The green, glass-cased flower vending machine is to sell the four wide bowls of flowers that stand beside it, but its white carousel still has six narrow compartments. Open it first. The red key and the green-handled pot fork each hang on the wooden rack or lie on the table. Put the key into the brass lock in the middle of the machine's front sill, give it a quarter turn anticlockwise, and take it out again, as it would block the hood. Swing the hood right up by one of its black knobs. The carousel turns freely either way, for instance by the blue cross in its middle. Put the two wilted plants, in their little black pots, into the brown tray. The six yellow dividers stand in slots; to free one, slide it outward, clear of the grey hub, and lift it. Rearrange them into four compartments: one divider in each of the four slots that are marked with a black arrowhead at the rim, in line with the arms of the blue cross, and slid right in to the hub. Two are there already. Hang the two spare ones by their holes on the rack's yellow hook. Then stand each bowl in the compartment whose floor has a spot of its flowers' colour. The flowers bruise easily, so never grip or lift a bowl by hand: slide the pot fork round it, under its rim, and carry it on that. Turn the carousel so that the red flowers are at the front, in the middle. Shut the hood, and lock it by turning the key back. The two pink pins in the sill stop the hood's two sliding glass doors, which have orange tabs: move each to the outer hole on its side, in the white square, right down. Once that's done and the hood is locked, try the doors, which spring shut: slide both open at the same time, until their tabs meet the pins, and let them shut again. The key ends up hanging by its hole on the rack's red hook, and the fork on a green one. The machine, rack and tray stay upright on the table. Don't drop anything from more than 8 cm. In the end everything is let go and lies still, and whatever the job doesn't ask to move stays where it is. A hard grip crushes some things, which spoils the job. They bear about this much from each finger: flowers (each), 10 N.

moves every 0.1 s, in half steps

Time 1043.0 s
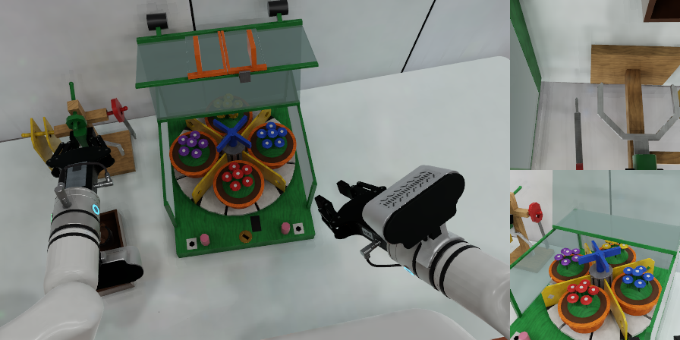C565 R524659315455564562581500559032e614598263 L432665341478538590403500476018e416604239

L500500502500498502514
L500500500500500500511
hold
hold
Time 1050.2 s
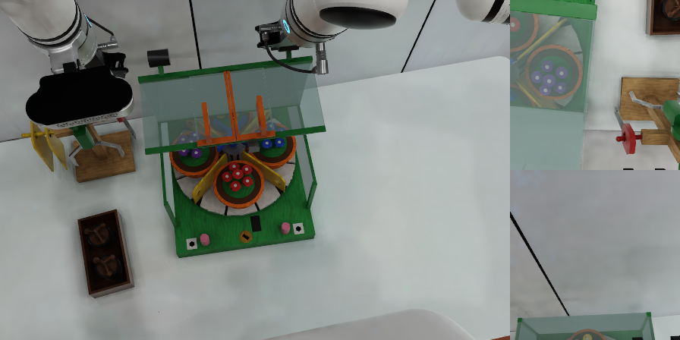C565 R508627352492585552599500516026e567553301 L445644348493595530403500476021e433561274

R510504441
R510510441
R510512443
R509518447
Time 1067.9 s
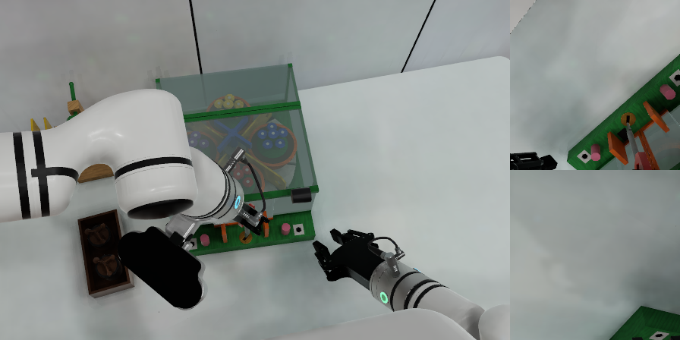C565 R524682305461573555418499443026e607605262 L495661308518595524420501560006e433563274

R440488506493504494500 L477448491503490505495
R449488508495502495500 L472440486505484507495
R452488506497500495500e449524510 L471434490507484508495
R473494504e471520492 L468434497509484506494
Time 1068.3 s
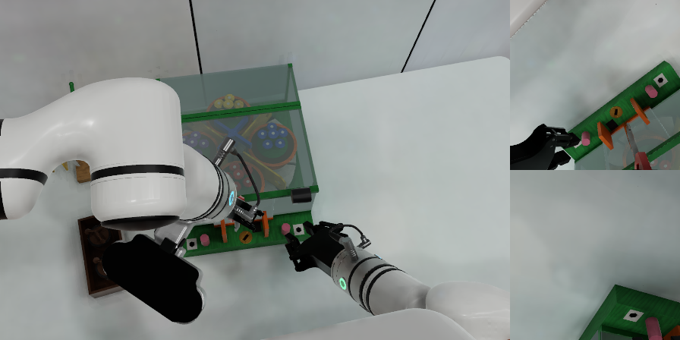C565 R514680307464576554417501444026e597610267 L492648306514595529414497551007e431554273

R489500496 L463436502509482506494
R503504496 L462438506509482506494
L458442516509482506494
L452446525507482506494
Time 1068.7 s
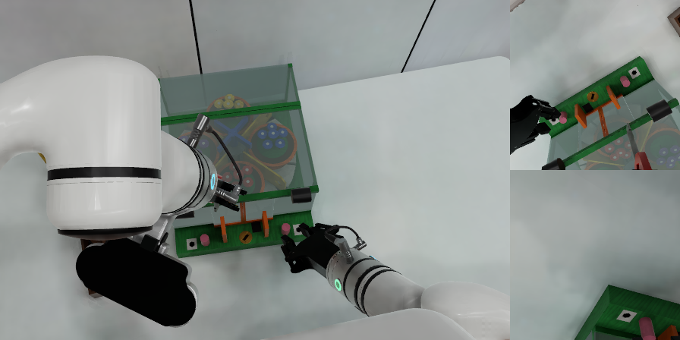C565 R513680306464577553417500444026e596611266 L485636308507593536408492539007e429545270

Re501506486 L456452526507482504494
Re502508482 L455464538507482504494
L449474547505482503494
L449478547506482501494
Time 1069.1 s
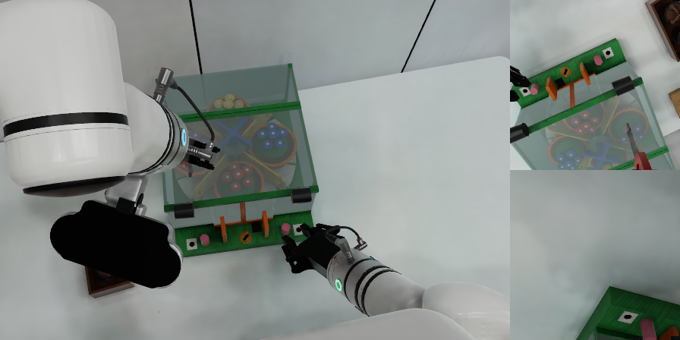C565 R514680306464577553417500444026e596612264 L477628317502591542404490527007e426541268

L453492547502484500494
L454504556502486500494
L454510554502484500494
L459520551498486500494
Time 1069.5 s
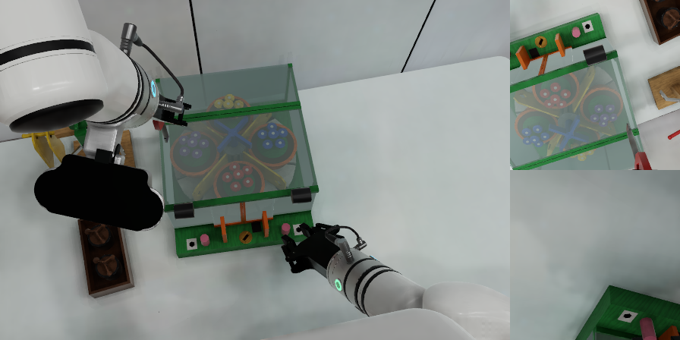C565 R513680306464577553417500444026e596612264 L469628329499590545402490517007e424543267

Re501506486 L463528551496488499494
Re501506484 L462532547496486499494
L466538544496486497494
L468544544495486497494
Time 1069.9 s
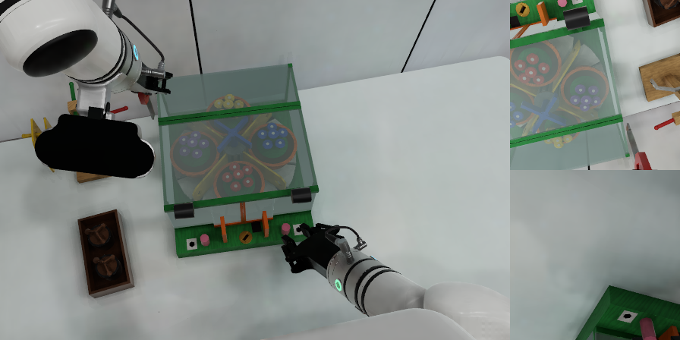C565 R513680306464577553417500444026e596613262 L461633341496590544401492508007e426549269

L469548542493488496494
L472552535493486496494
L473560531491484496494
L476562528491484496494
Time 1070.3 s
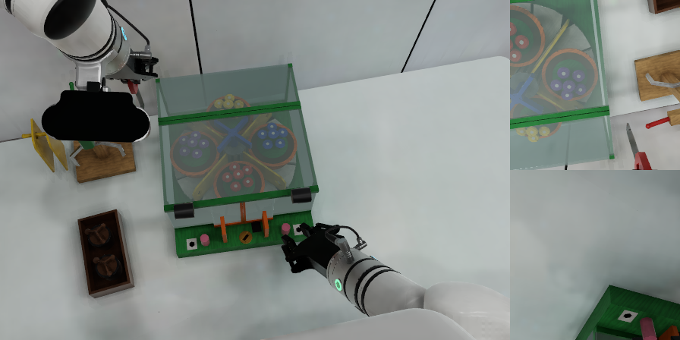C565 R513680306464577553417500444026e596613262 L455642350495591540400495498007e431557273

L482564517489482494494
L489560506487484493494
L494552501489486494494
Re500506488 L498542498491488496494
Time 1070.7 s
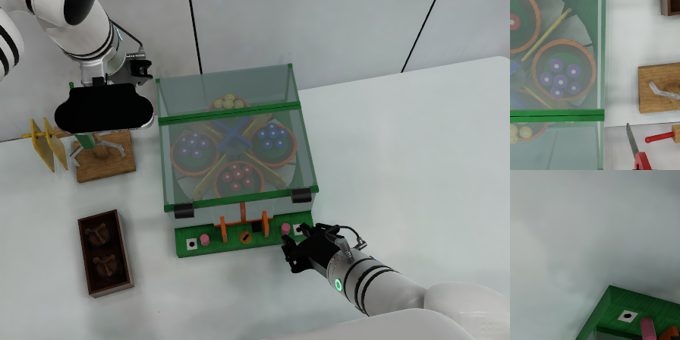C565 R513680306464577553417501444026e596613262 L451652354494594534401499487007e439564276

Re500506488 L503528496494494499494
L506524491495494497494
L502522488495494497494
L499522487494494499494
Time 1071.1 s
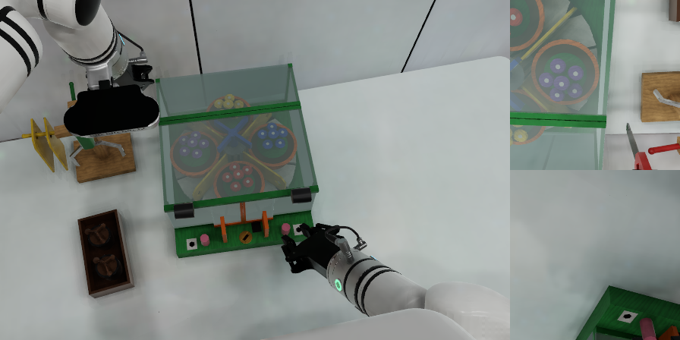C565 R513680306464577553417500444026e596613261 L450656354494595532402500482007e443567276

L500520488496494499494
L502518488496496497494
L500518490496496499494
L496518489496494499494
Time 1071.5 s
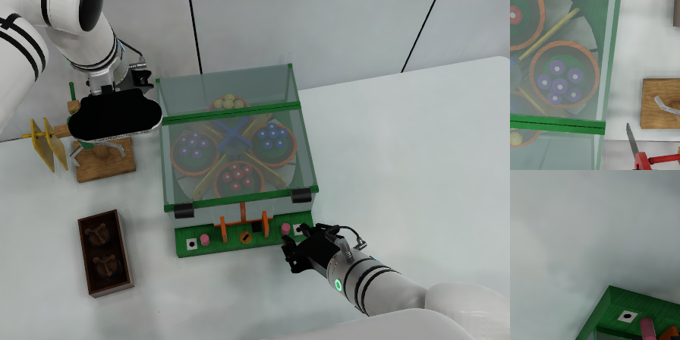C565 R513680306464577553417500444026e596613260 L450659353494595531402501478007e445569276

L502518490494496499494
L500512492
L508508489e500506500
L506504491e490504498
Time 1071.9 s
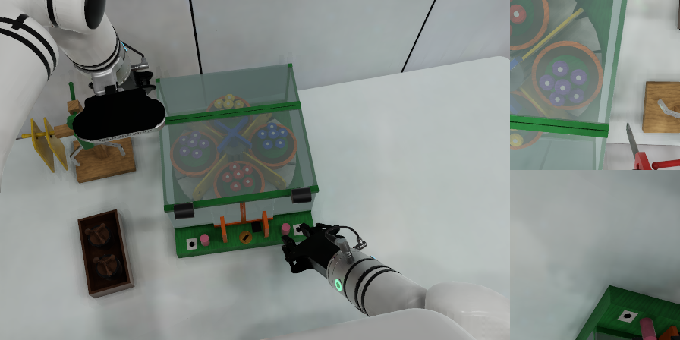C565 R513680306464577553417500444026e596613260 L450660353494595530403501477007e448570277

L500506490
L500506490e490500498
L500506490
L501502494e490500498
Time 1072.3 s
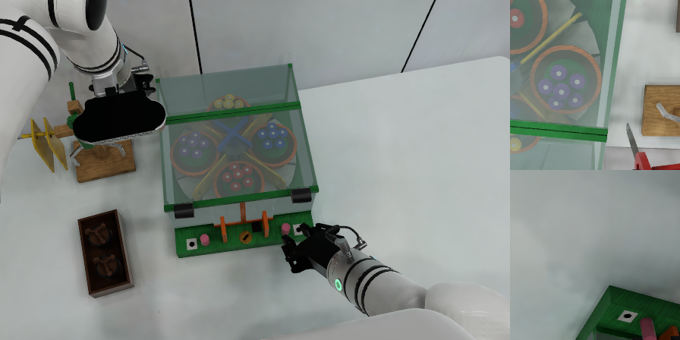C565 R513680306464577553417500444026e596613260 L450661352494596529403501477007e448571277

hold
hold
hold
hold
L494500501
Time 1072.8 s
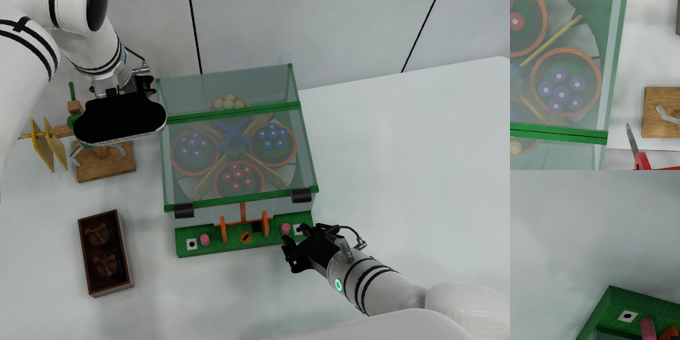C565 R513680306464577553417500444026e596613260 L450661352494596529403500477007e448571277

L488498500500498500494
L486500499e482500498
L484500497
L482500496
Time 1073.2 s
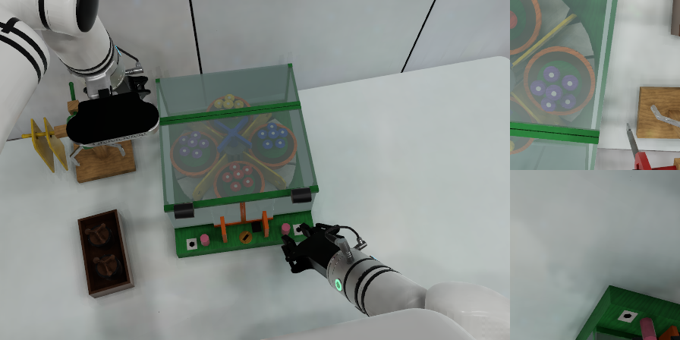C565 R513680306464577553417500444026e596613260 L448661351494596528403501476007e446571276

L482500496
L486502497
L486502499
L484504499
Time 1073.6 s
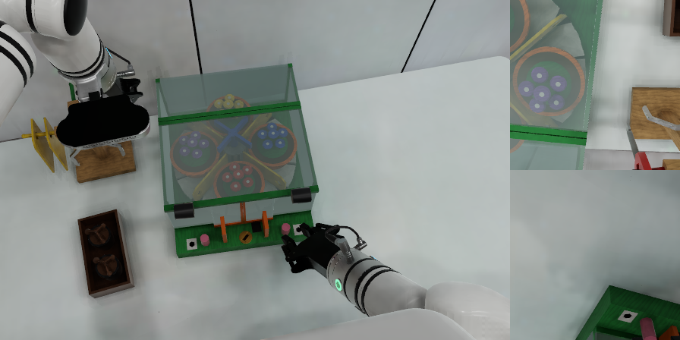C565 R513680306464577553417500444026e596613260 L445661351494596528403500476007e443571276

L490502500
L496500501500500500514
L500500502500500500510
L504500501500500500506
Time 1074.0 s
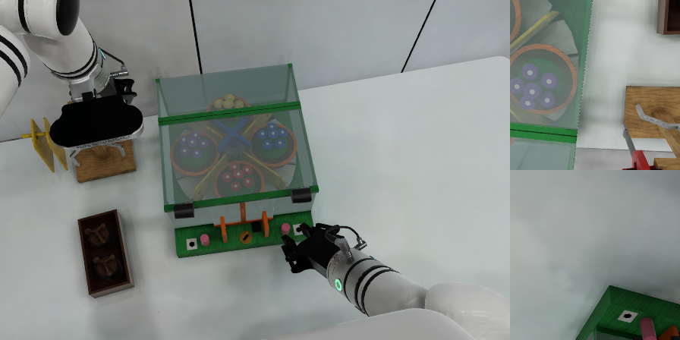C565 R513680306464577553417500444026e596613260 L444662351493596528403500475015e443571276

L506500499
L504500501
hold
hold
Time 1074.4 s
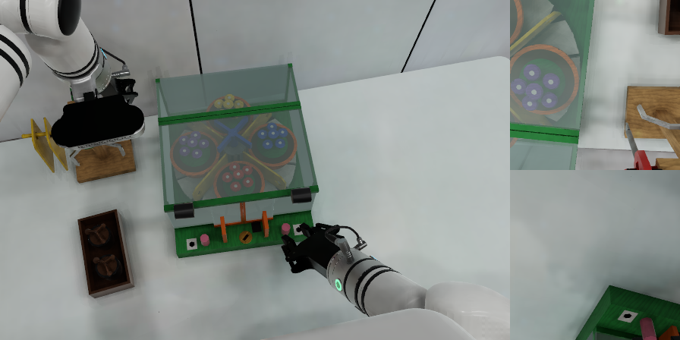C565 R513680306464577553417500444026e596613260 L444662351493596528403500476015e443571276

hold
hold
hold
hold
hold
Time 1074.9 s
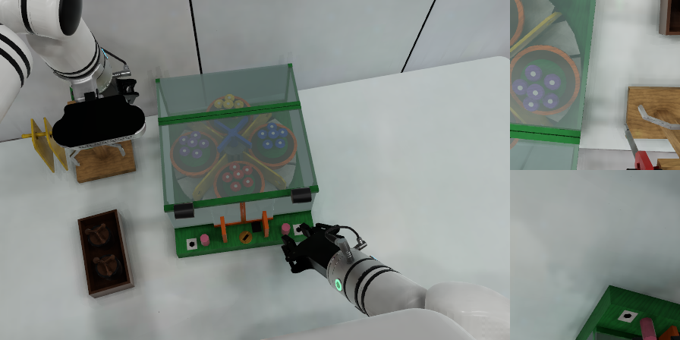C565 R513680306464577553417500444026e596613260 L444662351493596528403500476015e443571276

hold
hold
hold
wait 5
R496510509498500502500 L502476492
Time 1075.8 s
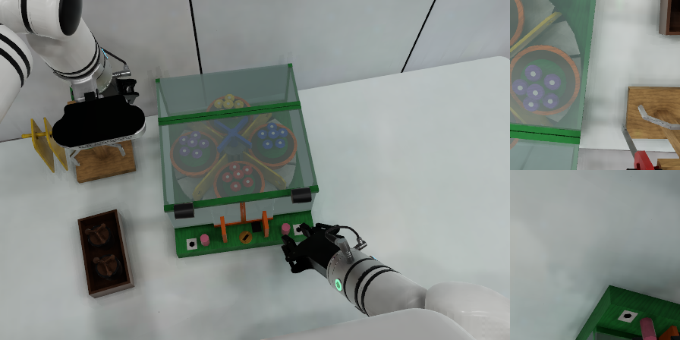C565 R513681307464577553417500444026e596614261 L445661350494596528403501476015e442570276

R492520519 L503454484
R490524518 L494448480
R485524511502500500500 L493454476502500500500
R485522511 L503468458504506499500
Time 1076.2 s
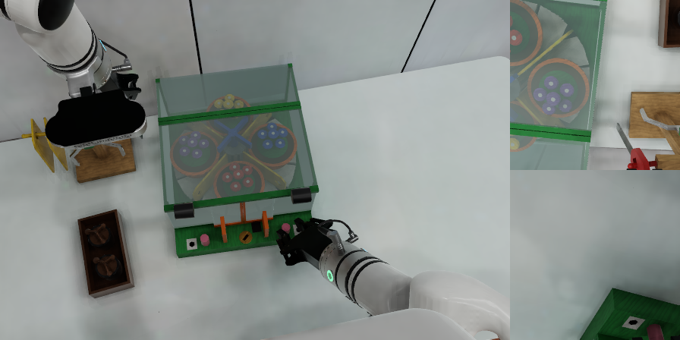C565 R511685310464577553417500444026e594614262 L448652345496596529403502477015e432564273

R485522513 L506478442506508499500
R489514512 L498490453504506501500
R493504503500500500493 L499496455506506501500
R498500500498500500493 L510502443508508500500
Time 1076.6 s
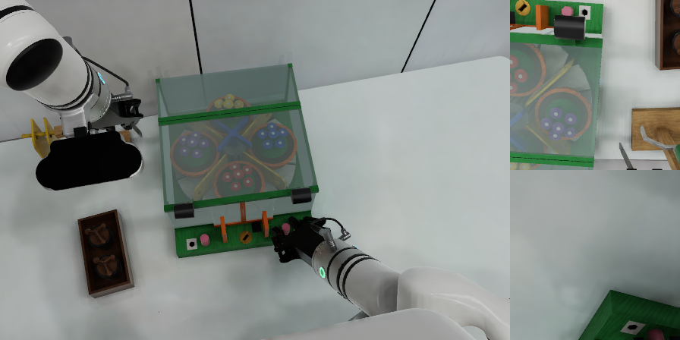C565 R510688312464576553417500444022e592615262 L452650334498594533402504483015e420561267

R500500500498500500486 L512504435508510500500
R502500502500500500488 L507510438510510500505
R502502500500500500490 L513518437510512500505e459518463
R502500500500500500494 L511524437508512500500e466524466
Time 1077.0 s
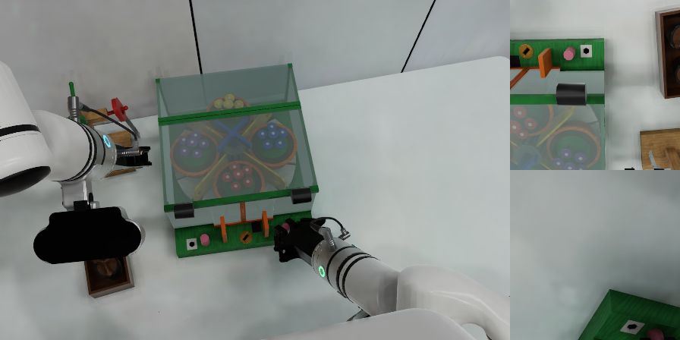C565 R510688312464577553417500444013e592615262 L456653321502592540401506492019e411563260

R502500498500500498495 L514530442508512500500
R500500498500500500495 L518536444510514500500
R500502500 L524538446512514500500
L529544451512514500506
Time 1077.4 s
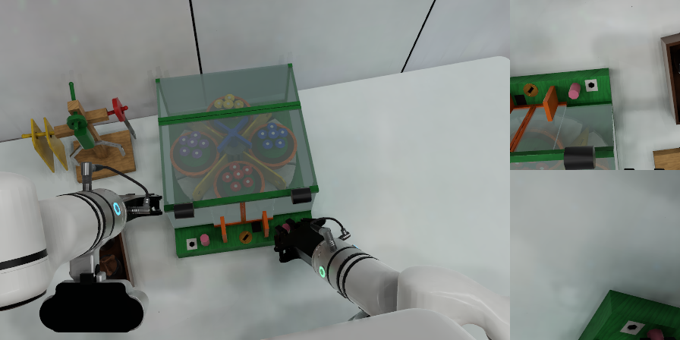C565 R510688312464577553417500444013e592614262 L460660310506588547400505502020e408570255

L532550456512516500505
L533550458512516500500
L538554467512516500500
Re498496510 L541558478513516499500
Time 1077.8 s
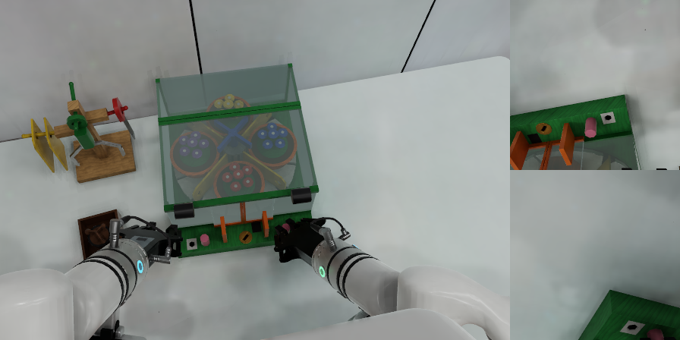C565 R510688312464576553417499444013e592614262 L467670304511583554401503514024e408584249

Re498496510 L545558481513516499500
L545552491512514500500
L543544501510514500500e523566458
L536536503508512500500e518558455
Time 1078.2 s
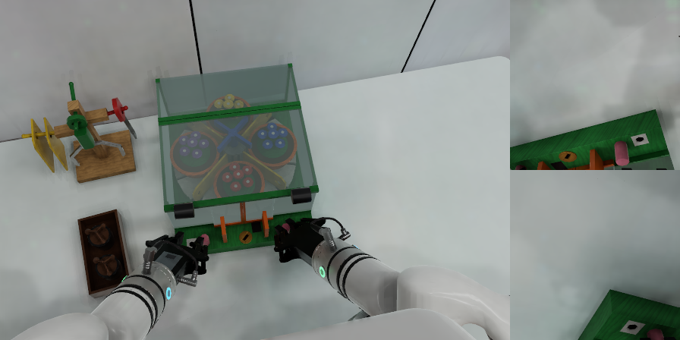C565 R510688312464576553417500444013e592614263 L475680303516578560403500526024e412597243

L521528496505504497500
L516522501
L511520508502502500500
L512516509e514522482
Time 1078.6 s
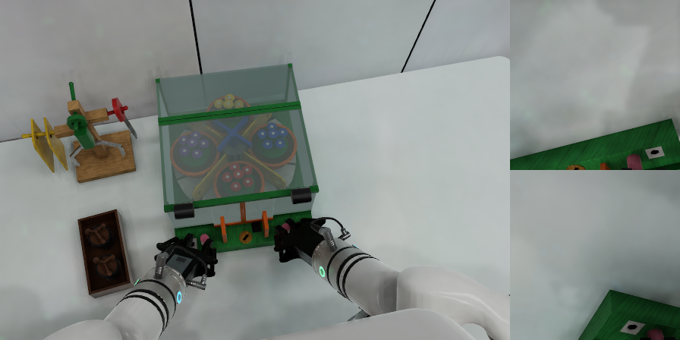C565 R510688312464576553417500444013e592614263 L477684305517577562404499528024e415602239

L511512506e511522478
L508514502
L504512503
L503510507
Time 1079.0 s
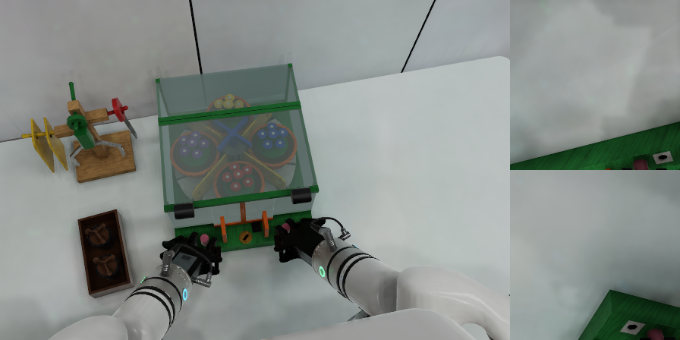C565 R510688312464576553417500444013e592614263 L478687306517577562404500528024e417605237

L505508507e507512487
L505508507e507514485
L504508499
L500504498500500498493
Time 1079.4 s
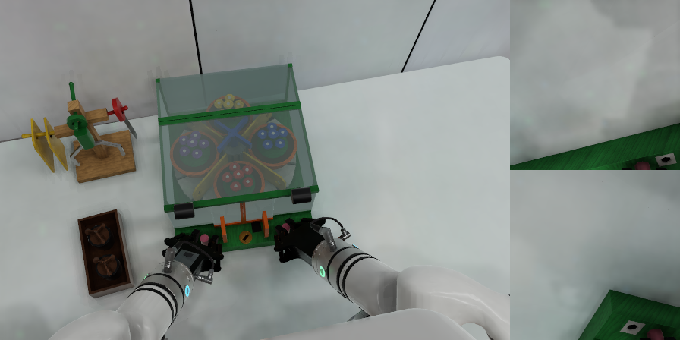C565 R510688312464576553417500444013e592614264 L479688307518577562404500528023e418607236

L502500500500502500493
L498502500500500500487
L496500499500500500489
L498500498500500500492
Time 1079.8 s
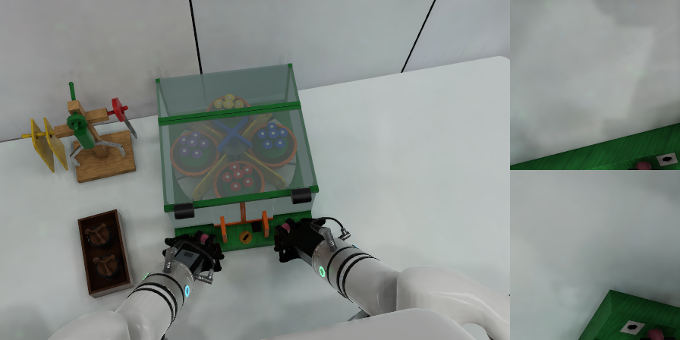C565 R510688312464576553417500444013e592614264 L479688307518576562404500528013e418607236

L500500498500500500494
L500502498500500500495
L500502498500500500495
hold
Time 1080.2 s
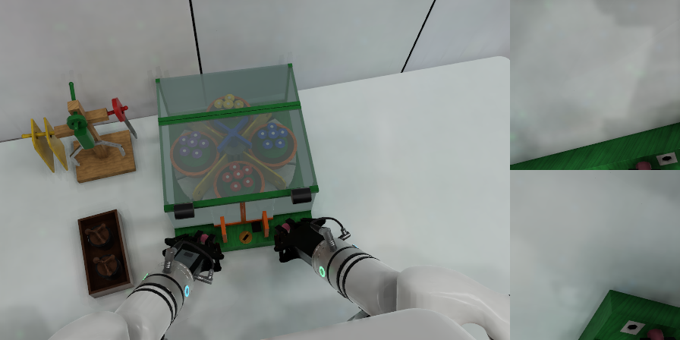C565 R510688312464576553417500444013e592614264 L479688307518576562404500528013e418607236

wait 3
R500490500 L500490500
R500480500 L500480500
R500474502 L500474500
R500472502 L500474502
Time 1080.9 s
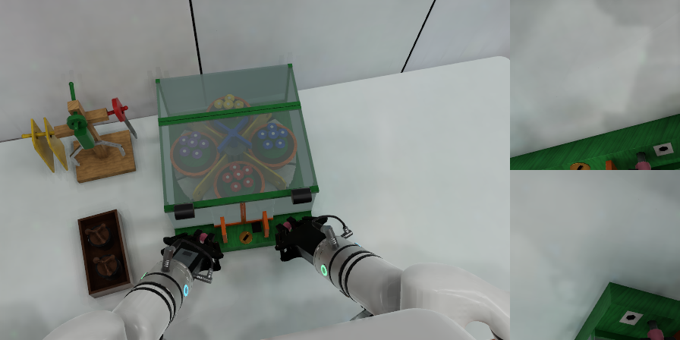C565 R510684311464577553417500444013e592613265 L479685306518577561404500528013e417605237

R505484503495500497490 L493484503493500503490
R511494508491500494490 L483494505489500504490
R514496511489500492490 L480496508489500506490e492476529
R512496509488500491490 L480496508487500505490
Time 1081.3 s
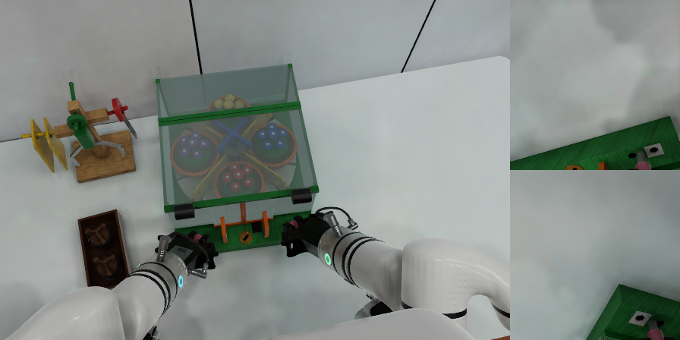C565 R513684312469583547417500444013e592610270 L477684306516583554404501528013e416602242

R511496508489500494490 L482496507487500503490
R511496508491500494490 L480496508489500504490
R509496508493500496490 L486496509495500505490
R501498506 L492496509
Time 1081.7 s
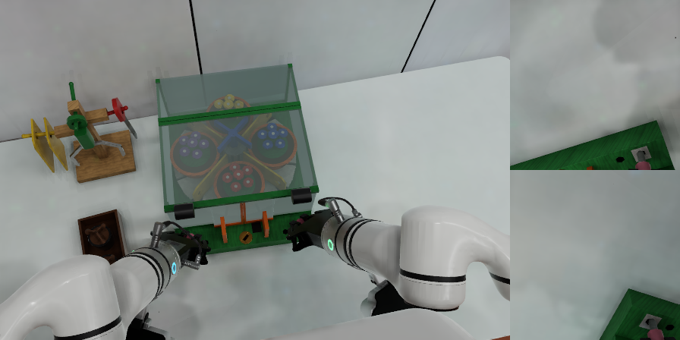C565 R516684312472587541417499445013e591607275 L474684306514587548404500527013e415597246

R497502505 L499500506
R495502503 L501504506
R496504501 L501504504
R496504501 L501504504
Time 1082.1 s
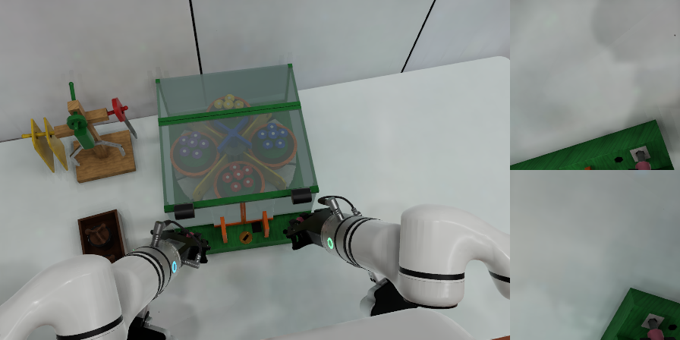C565 R515685313472587541417499444013e591607275 L474685307514586549404500528013e415598247

R496502501 L501502504
R496502501 L502502502
R497502504 L502502502
R497502504 L501502504
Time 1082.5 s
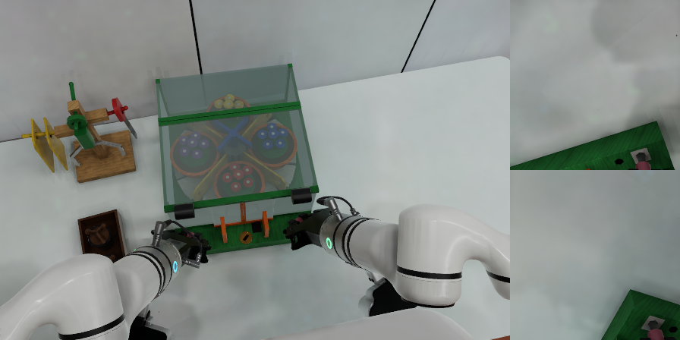C565 R515686313472587541417499444013e591608275 L474686307514586548404500527013e416598247

R495500503 L501500504
R497498504 L501498504
R497498504 L501498504
R496498501 L501498504
R496498501 L502498502
R498498502
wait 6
R500498502505500503490 L500500500505502497490
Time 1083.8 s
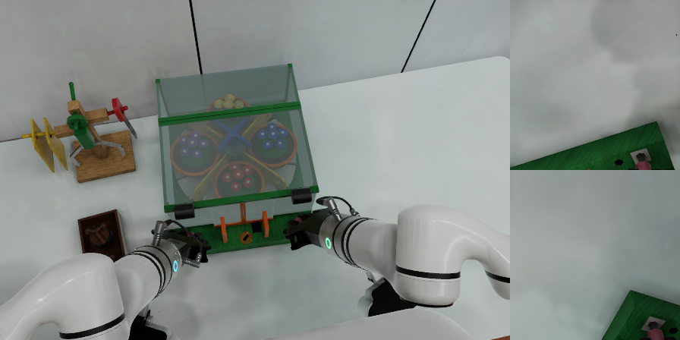C565 R515686313471586541417499444013e591608274 L474686307514586549404500528013e416598246

R500500500509500504490 L500500500507502495490
R500500500509500506490 L500500498509500496490
R500500500507500506490 L500500498511498496490
R500500498507500506490 L498502498511498496490
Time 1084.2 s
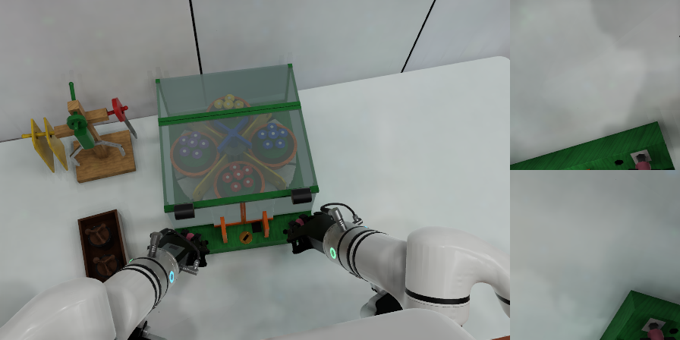C565 R515686313469583546417500444013e594610270 L473686307516582555404500528013e414601240

R500500498509500506490 L498502498509500498490
R500500498509500506490 L500502498509500498490
R500502498509500506490 L498502498509500496490
R500506498507502506490 L498506498509500496490
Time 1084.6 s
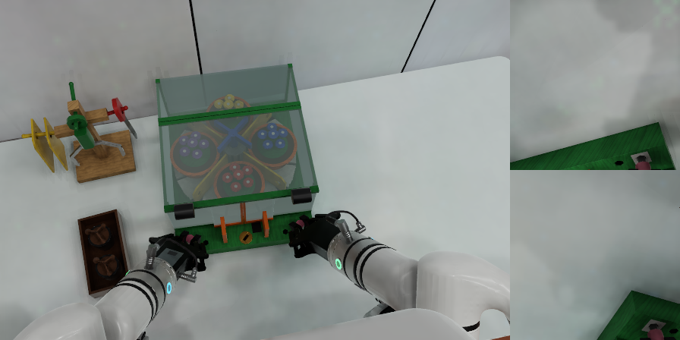C565 R515686313465578552417500444013e596611265 L473687306518578560404500529013e414604234

R500510498505502505490 L500510498507500497490
R500508498 L500510498
R500504500500500502514 L500504498500498500514
R500502500500500500513 L500502498500498500513
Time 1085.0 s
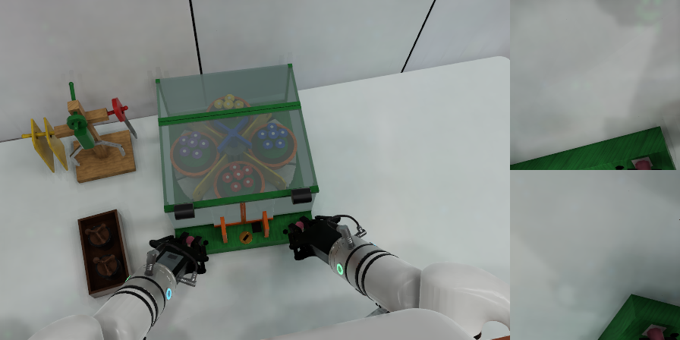C565 R515687313464576553417500444019e597612262 L474688306518576562404499529018e414606232

R500502500500500500510 L500502498500500498510
R502502498 L498502498
R503502496 L494504499
R503502496 L494502499
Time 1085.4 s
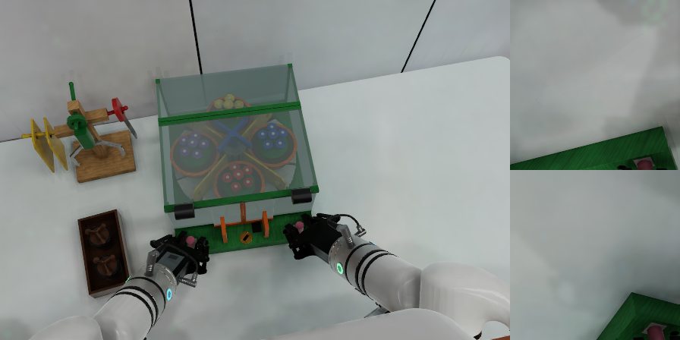C565 R515687313464576554417500444024e597612262 L474688306519576562404500529024e414606231

R502504498
hold
hold
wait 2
R505482487 L499484487
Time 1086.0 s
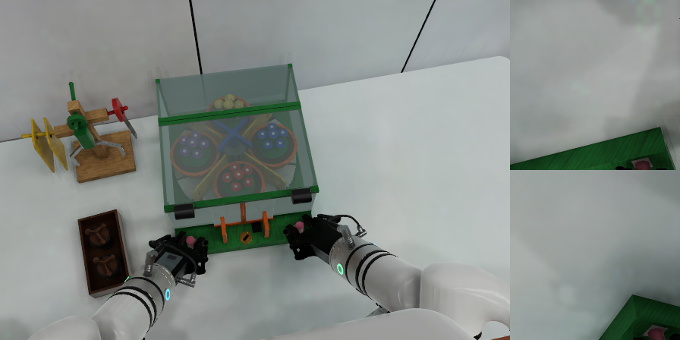C565 R515687312464576553417499444024e597612262 L474687306519576562404501529024e414605231

R511464476 L495466474
R496462481495500495500 L508464479497498504500
R480466490491502492500 L524468491495498505500
R450464494489500494500 L553468503496502501500
